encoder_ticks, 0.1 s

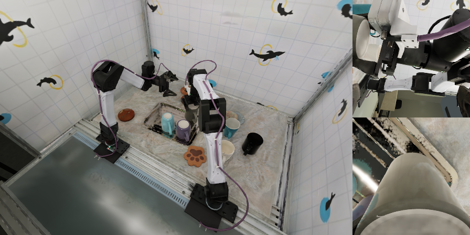R joints 38 134 130 -79 -1 -9, 379 -5 122, 10 9 -99, 72 -69 1, 78. L joints -6 106 56 49 85 -97, 372 108 236, 1 -100 0, 13 0 99, 96. Camera -249 -264 783, 58 34 -74, 51 -86 0
2484,3569,3528,1149,2037,1948,78,1985,3253,2690,2603,3019,946,96

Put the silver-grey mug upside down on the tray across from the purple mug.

2485,3578,3528,1105,2041,1949,63,1985,3253,2690,2603,3019,946,96
